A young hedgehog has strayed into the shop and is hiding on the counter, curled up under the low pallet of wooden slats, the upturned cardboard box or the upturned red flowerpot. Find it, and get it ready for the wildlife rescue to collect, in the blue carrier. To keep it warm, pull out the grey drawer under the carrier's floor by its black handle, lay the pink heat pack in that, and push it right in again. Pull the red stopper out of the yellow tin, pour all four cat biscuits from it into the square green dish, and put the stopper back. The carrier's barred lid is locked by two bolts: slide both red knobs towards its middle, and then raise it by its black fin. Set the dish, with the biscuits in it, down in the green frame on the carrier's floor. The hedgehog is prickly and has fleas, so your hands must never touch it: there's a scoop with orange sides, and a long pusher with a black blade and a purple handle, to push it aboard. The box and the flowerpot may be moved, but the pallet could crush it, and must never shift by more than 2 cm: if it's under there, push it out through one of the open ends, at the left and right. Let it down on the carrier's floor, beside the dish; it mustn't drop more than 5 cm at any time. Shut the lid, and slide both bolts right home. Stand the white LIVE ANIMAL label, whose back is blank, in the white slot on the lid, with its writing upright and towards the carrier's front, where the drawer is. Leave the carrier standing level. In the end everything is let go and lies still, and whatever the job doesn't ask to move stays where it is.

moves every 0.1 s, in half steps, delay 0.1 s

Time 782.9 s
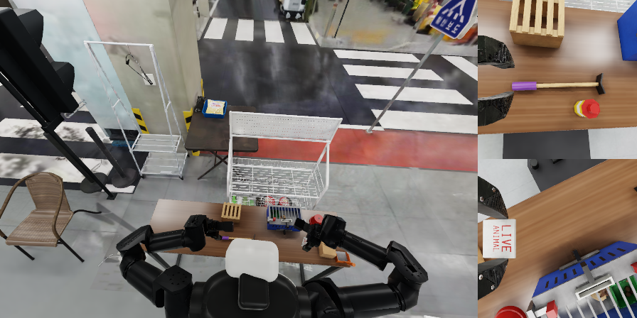C550 R606782342497599513549490587056e647683278 L486785353527594519496521402034e401714305

R475412543536522522490
R475436541539524524490
R475452543541526525490
R474468539539526526490
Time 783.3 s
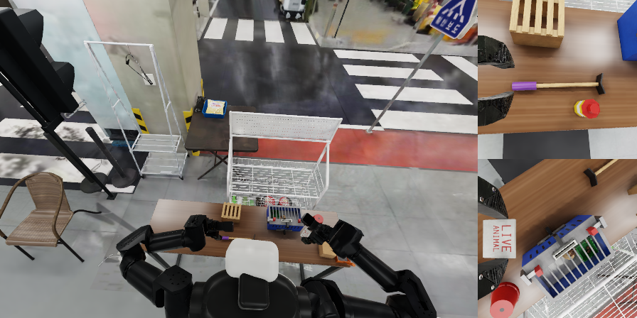C550 R601766351485589542567478571056e647700259 L486785353527594519496521402034e401714305

R475476541539526526490e472580424
R474486539539524526490e463570421
R477496534537526524490
R474504531537526524490
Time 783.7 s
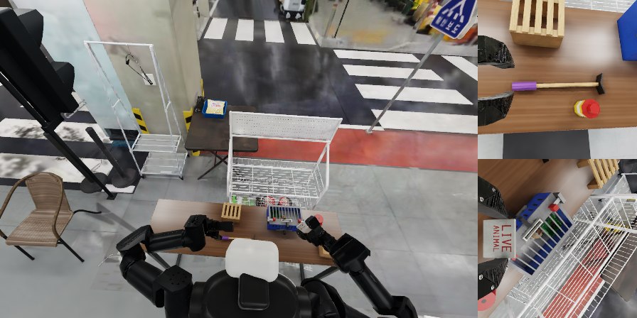C550 R597762359482573566581473552056e641715245 L486785353527594519496521402034e401714305

R471504532537526526490
R472510529535526527490
R472512529535524527490
R472520529536524529490
